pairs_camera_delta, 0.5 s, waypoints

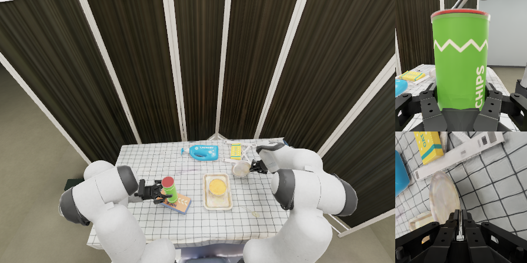R 364 255 1155, -43 44 79, 78 63 7, 4. L -158 335 994, 99 -11 7, 13 70 -70, 58. Camera 1127, -2 -69 -72

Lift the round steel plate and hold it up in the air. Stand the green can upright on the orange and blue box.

R: position x=+0 y=+0 z=+0 grip=-4 | L: position x=+4 y=+16 z=+20 rotation rx=+0.5 ry=-0.2 rz=+0.2 grip=-40
